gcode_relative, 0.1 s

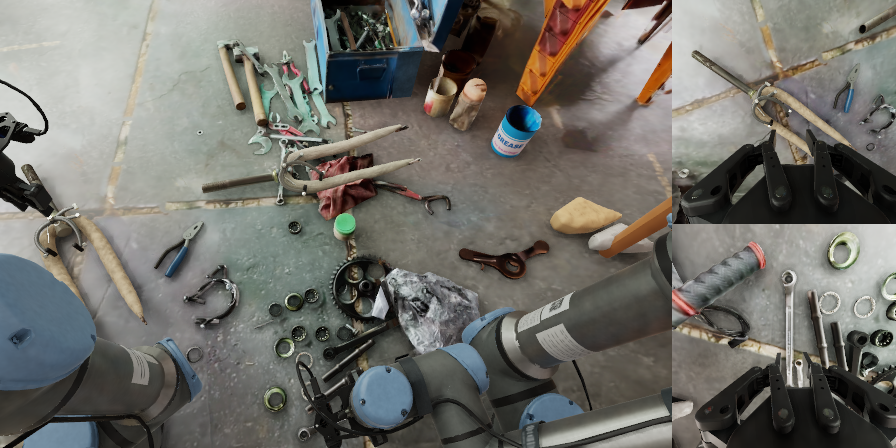R 54 -93 14, 0 0 -100, 94 34 0, 36. L 427 570 181, -1 0 -100, -26 -97 1, 48. Camera 12 -6 880, 47 -4 -88, -2 -100 4

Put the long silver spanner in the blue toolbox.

T1 G91 G1 X0.1 Y0.1 Z-3.7 A0.0 B0.0 C0.0 S36.2
